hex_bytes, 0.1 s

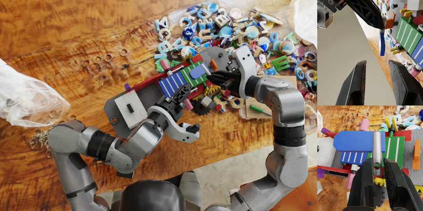R 136 678 234, -69 58 43, 71 41 58, 12. L 65 634 183, 56 36 74, -35 92 -18, 25. Camera 846, 0 97 23, 100 0 0

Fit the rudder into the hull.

7FC7F6800800800800FFF80A7EF8088197D3818B4B
